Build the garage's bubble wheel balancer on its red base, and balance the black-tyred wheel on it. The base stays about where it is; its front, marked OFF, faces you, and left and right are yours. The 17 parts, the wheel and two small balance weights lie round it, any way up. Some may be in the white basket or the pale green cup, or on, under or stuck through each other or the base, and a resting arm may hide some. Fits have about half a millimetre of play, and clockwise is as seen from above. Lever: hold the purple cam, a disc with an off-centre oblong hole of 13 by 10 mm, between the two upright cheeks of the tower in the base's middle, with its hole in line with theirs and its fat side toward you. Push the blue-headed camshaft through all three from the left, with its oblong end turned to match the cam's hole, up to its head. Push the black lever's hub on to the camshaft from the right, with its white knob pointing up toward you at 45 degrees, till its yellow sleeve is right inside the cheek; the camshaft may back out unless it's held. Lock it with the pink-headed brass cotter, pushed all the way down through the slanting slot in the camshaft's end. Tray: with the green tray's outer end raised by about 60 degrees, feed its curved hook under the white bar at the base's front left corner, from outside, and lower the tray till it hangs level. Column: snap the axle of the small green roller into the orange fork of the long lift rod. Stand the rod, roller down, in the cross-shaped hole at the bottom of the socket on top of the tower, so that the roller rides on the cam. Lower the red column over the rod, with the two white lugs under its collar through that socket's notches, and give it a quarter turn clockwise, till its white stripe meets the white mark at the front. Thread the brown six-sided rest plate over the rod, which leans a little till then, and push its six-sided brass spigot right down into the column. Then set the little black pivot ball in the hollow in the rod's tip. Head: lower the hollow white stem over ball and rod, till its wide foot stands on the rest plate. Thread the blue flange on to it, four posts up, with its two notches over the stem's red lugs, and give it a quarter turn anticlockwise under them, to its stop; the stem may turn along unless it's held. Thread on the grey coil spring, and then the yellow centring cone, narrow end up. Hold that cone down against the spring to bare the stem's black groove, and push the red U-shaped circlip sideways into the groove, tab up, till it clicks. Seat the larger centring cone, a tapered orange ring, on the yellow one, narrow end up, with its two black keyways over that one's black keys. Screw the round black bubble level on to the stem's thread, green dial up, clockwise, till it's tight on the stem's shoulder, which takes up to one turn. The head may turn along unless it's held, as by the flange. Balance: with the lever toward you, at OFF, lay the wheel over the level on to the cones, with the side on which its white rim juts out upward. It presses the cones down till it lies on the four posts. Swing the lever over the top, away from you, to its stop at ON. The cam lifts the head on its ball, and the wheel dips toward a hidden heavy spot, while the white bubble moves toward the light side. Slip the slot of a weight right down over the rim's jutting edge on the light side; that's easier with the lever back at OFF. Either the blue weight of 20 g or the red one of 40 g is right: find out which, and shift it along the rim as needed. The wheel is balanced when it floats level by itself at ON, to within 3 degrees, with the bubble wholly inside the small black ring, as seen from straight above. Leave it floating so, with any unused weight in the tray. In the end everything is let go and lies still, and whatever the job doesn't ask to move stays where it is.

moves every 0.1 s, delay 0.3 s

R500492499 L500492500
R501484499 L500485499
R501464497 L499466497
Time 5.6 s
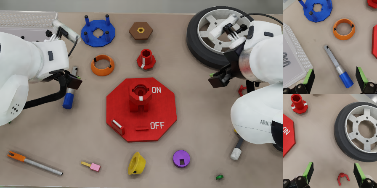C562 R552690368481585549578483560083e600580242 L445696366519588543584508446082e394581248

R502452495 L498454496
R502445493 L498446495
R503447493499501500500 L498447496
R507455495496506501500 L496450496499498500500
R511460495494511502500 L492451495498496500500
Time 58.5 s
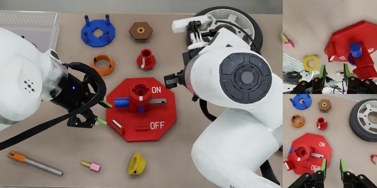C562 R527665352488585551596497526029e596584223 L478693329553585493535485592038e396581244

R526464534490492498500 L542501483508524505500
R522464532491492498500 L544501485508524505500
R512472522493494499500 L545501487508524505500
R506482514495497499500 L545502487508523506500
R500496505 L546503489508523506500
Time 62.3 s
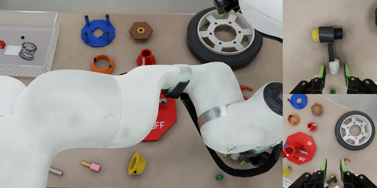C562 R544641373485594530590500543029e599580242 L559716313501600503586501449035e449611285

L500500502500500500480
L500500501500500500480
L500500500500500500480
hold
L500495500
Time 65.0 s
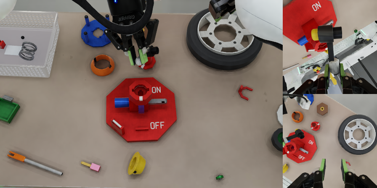C562 R537646371476592531578499562034e600580243 L496665355525571434588455484020e414603303

R470522496507475504500
R471521497506475504500 L501499499
R471520496506475505500 L501499499
R472519497506476505500
R474519497506477504500
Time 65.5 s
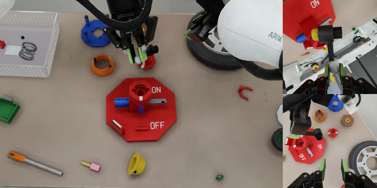C562 R523656369459587526545494589034e601580247 L496664354525570433588455485020e414603304

R481514498505484503500
R488507500503490503500
R496502500501495502500
hold
hold
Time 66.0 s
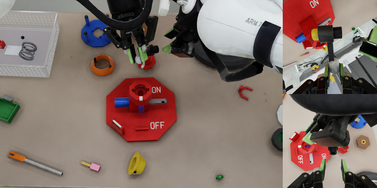C562 R511665367446583516511488599034e598580254 L496664354525570433588455485020e414603303

hold
hold
R498502501
R496505502500500499500
R491512503500499498500
R488515505500499498500
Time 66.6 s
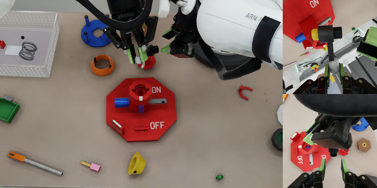C562 R510665367445582516511488599034e596580256 L496664354525570433588455485020e414603303

R489514505
R492511504
R495507501
R496505501
R498502501
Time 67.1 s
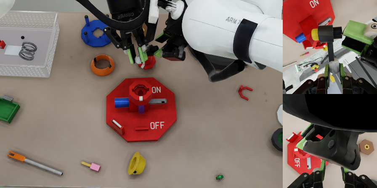C562 R506672369447583515509488599034e593581260 L496664354525570433588455485020e414603303

hold
R500500501500500500466
R500500501500499500466
R500500500500499500469
R500500500499500500477
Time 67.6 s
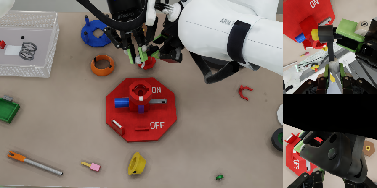C562 R505672369447583515509488599027e592581261 L496664354525570433588455485020e414603303

R500500500500500500480
R500500500500500500480
R500500500500500499480
hold
L500500500500501500514
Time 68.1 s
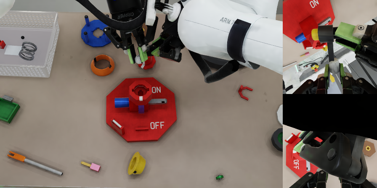C562 R505673369447584514509488599020e592581261 L496664354525570433588454485020e414603303

L500500500500500500511
L500500500500500500511
L500500501500500500505
hold
hold
hold
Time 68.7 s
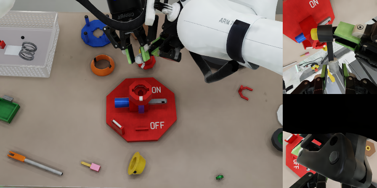C562 R505673369447584514509488599020e592581261 L496664354525570433588454485031e414603304

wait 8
L499496504
L497491507
L493486517501502499508
L489484524501503497508
R503502502500500502490 L485499525502510492506
R507504503499499503490 L481515521503516487500
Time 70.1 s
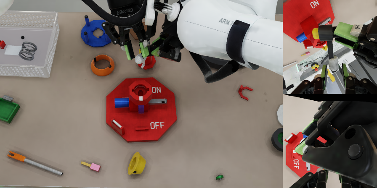C562 R505673369447584514509488599020e592581261 L495661358525571434587454484033e414606306

R520516502498497508490 L481532510505519485500
R529525500497496511490 L480536503505520483500
R536534492498495514490 L480539495506520483500
R534534483497495515490 L482540491506520483500
R530536475497495517490 L486541486506520483500
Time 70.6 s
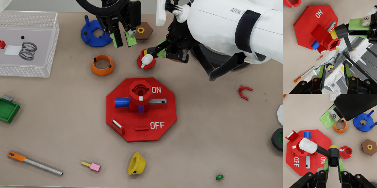C562 R513678369439579510507492599020e593581262 L485670366522569431566437458039e413613313

R528536472497495516490 L489540484506520483500
R517537471498495515490 L496538482505519483500
R509537471498495514490 L501535480505519484500
R500526480498497511490 L505523484504513489500
R498517489499499507490 L505514489503508493500
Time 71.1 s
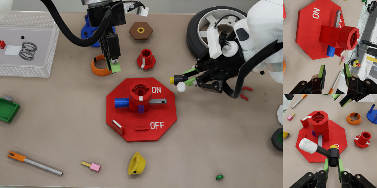C562 R528697356419559499498499600020e595582266 L479691360519569430522428435039e409609311

R496504497 L502503497502504496500
R498502499
hold
hold
hold
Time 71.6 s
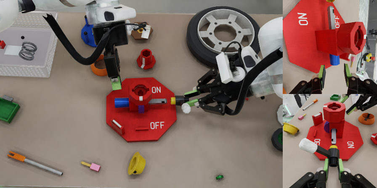C562 R527705349413550495495501600020e593583272 L480697355517570430503429430039e408608310

hold
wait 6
L500504496499499500500
L501507492497499501500
L503513486496499501500
L506515484497499500500
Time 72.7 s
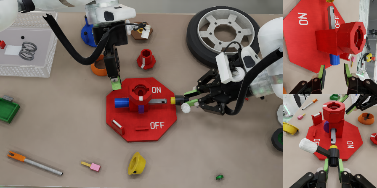C562 R527705350413550495495501600020e593583272 L480698354517569430504428430039e408608310

L506515485
L504512487
L502506492
L502504494
L502502498
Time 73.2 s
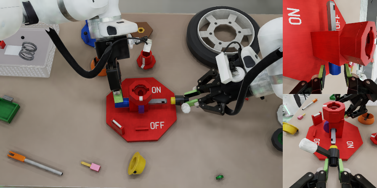C562 R527705349413550495495501600020e593583272 L482705347517567428505426433039e408608310

hold
L502499500499500500460
L502500500499500500460
L502500500499500500463
L501500500500500500472
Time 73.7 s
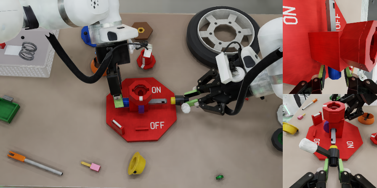C562 R527705349413550495495501600020e593583272 L482706346517567428505426433032e408607309

L501500500500500500473
L501500500500500500473
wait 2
R500500500499499500490
R499501500498499500490
R499501501497499501490
R499501501497499501490
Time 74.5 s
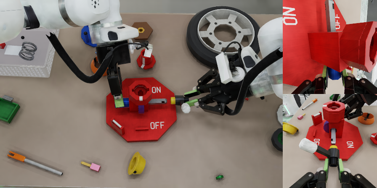C562 R527705349413550495495501600020e592584273 L482706346517567427505426433027e409607309

hold
hold
hold
hold
R499498499498500499490
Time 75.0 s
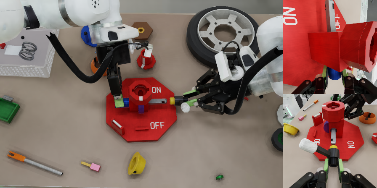C562 R527706350413549493494504600020e591584274 L482706346517567427505426433027e409607309

R498498499496500499490
R495499500497499499490
R493500500
R495501500
R495501500
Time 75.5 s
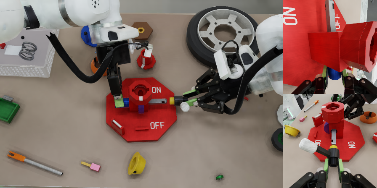C562 R526705349413549490493508599020e591584274 L482706346517567427505426433027e409607309

R494501501
R493501500
R494501500
R496500500
R497500500
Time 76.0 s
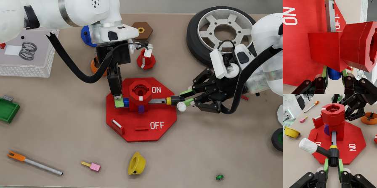C562 R524705349414550490493508599020e591584275 L482706346517567427505426433027e409607309

R497500500
R497500500
R497500500
R497500500
R497500500
R497500500
R497500500
R497500500
R497500500
R497500500
R497500500
R497500500501500501490
R497500500502500501490
R497500500505500501490
R498500500506500501490
R499500499507501500490
R503500500507501500490
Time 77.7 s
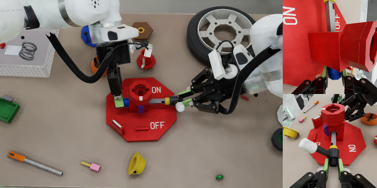C562 R523705349413549491492504600020e590584274 L482706346517567427505426433027e409607309

R503500500506501500490
R502500500505500500490
R502500500501500500490
R502500500497500500490
R502500500494500500490
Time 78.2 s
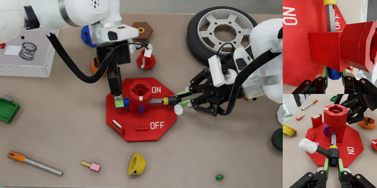C562 R522705349413549497493494600020e591584273 L482706346517567427504426433027e409607309

R502500500494499499490
R503500500494499499490
R503500500493500499490
R503500500493500500490
R503500500494500500490
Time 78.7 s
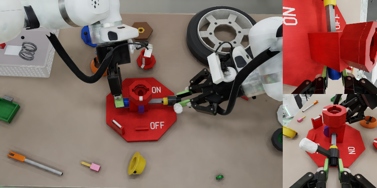C562 R522705349413549492493504600020e590584274 L482706346517567427504426433027e409607309

R503501500
R503501500500499500490
R503501500504500500490
R503501500506500500490
R503501500505501500490
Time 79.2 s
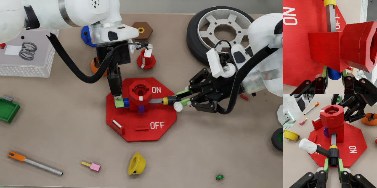C562 R522705349413548489493509599020e590585275 L482706346517567427504426433027e409607309

R502500500504500499490
R502501500
R502501500
R503501500
R503501500
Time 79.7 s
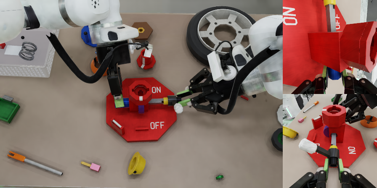C562 R522705349413549492492502600020e590584274 L482706346517567427504426433027e409607309

R503501500
R502501500
hold
hold
R498500499
R495500499
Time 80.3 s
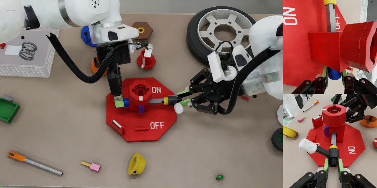C562 R522705349413549493493502600020e590584274 L482706346517567427505426433027e409607309

R488500499499500500490
R482500499
R480500499
R483500499499500500490
R489500499
R491500500
R490500500
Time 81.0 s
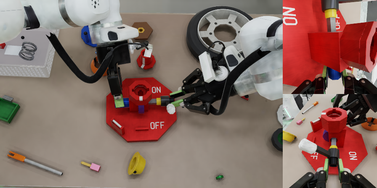C562 R516705349413549492493503600020e589585274 L482706346517567427504426433027e409607309

R489500500499500500490
R492500500
R494500500
R493500500
R491500500
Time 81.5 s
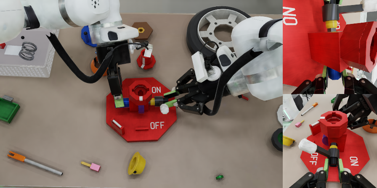C562 R513705349414550492493504600020e587585275 L482706346517567427505426433027e409607309

R492500500
R495500500
R496500500
R496500500
R496500500
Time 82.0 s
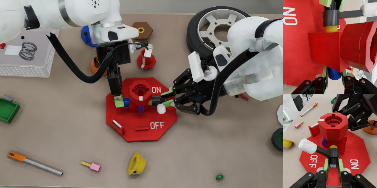C562 R511705349414550492493504600020e587585275 L482706346517567427505426433027e409607309

R497500500
R497500500
R497500500
R497500500
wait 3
R500500500
R499500500
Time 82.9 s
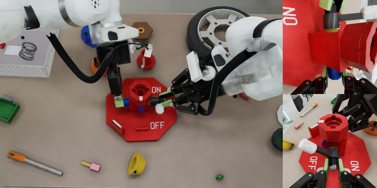C562 R509705349413549492493504600020e586585275 L482706346517567427504426433027e409607309

R496500500
R494500500500501499490
R494500500
R495500500
R497500500
R497500500
R497500500
R497500500
R497500500
R497500500
R497500500
R497500500
R497500500
R497500500
R497500500
R497500500
R497500500
R497500500499500500516 L500500500500500500516
R497500500499500500517 L500500500500500500516
R497500500500500501516 L500500500500500500516
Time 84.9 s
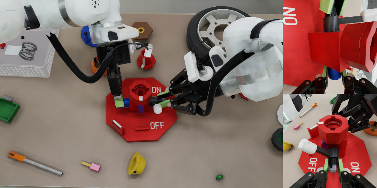C562 R509705349414550492493504600020e586585275 L482706346517567427504426433027e409607309

R499499500500500501510 L497500500500500501510
L495500501
L496500500
hold
hold
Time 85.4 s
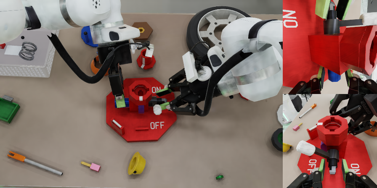C562 R508705349413550492494505600036e586585275 L483706346517566427505426433043e409607309

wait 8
R504498501 L500497503
R509495501 L499494507
R522488498500500498488 L493487513
R531484495500501496488 L489484517
R533483479499503490491 L474488513
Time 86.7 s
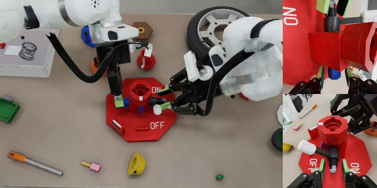C562 R511704349414550492494505600035e590584270 L482704348517567428505426433043e408607309

R529486465498505485500 L463494507
R506489452498505481500 L453499501
R488490449498506481500 L450499499
R467498453498506479500 L452500497
R459500460499507479500 L454500498
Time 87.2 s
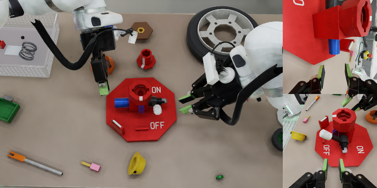C562 R523696336424565495501508600024e599580255 L467700353517567427505426433043e404605308

R450501468498506480500 L468499499
R448502472498506481500 L480499499
R447505479498506481500 L493500499
R467503490499504488500 L498500499
R466503490499504488500
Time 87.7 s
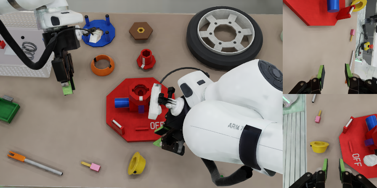C562 R501696314452588498515510598024e600580241 L447700352517567427505426433043e398600303

R480502494499503492500
R459505488499504488500
R452509490497506484500
R438512494498506480500
R438514501497506482500
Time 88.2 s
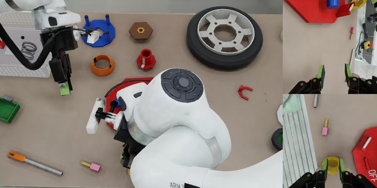C562 R482699307475597499525508596024e583583255 L446700352517567427505426433043e397600303

R460513506498504487500
R472507502499502492500
R489500501501501497500
R496499499
hold
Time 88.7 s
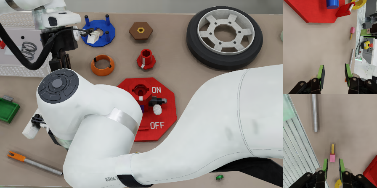C562 R461705307499600497534503594024e567591275 L446700352517567427505426433043e398600303

hold
R498500499
R498500499
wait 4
R500505499
R499510499
R499519500
R499524501
R499524500
